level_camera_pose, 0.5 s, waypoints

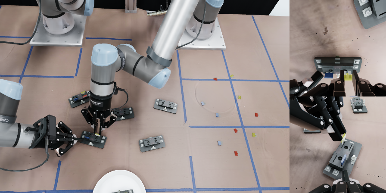R -205 778 251, 72 68 16, 22 0 -98, 0. L -130 748 280, -12 87 -48, 97 0 -24, 16. Camera 798, 5 86 50, 100 -6 0
R449694313572568516522500402000 L467687320488587452597500476016

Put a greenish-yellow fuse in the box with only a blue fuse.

L467689320488587452597500476000
